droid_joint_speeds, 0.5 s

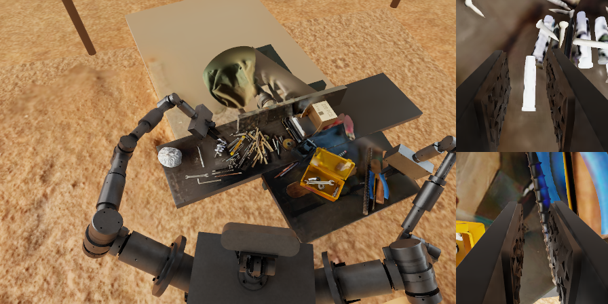R joints 122 -76 -46 -83 29 127 10, 485 -556 142, 11 24 -96, -39 -88 -27, 12. L joints 16 75 3 -20 23 -69 -75, 672 202 35, -5 -61 -79, -99 12 -3, 20. Camera -171 41 1240, 53 6 -85, 11 -99 0

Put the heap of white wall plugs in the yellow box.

[0.00, 0.00, 0.00, 0.00, 0.00, 0.00, 0.00, 0.84, 0.01, 0.04, 0.01, 0.07, -0.02, -0.02, 0.03, 0.73]
